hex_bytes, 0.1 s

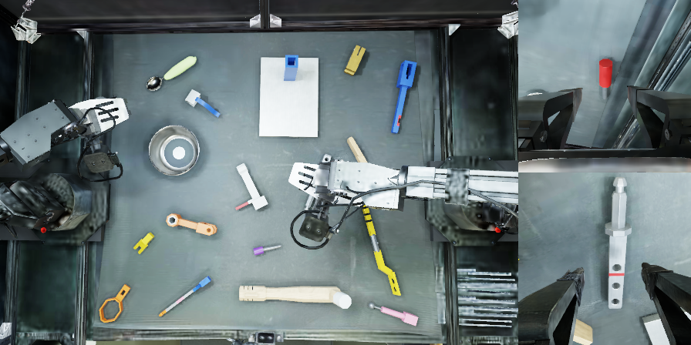R 120 795 33, 0 100 -4, -94 2 34, 44. L -362 791 200, -5 97 25, -97 1 -25, 44. Camera 855, -2 100 8, 100 2 0

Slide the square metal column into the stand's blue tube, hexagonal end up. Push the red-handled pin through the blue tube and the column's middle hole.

7F88218577F480380D4EA80E7FA8708008008004BA
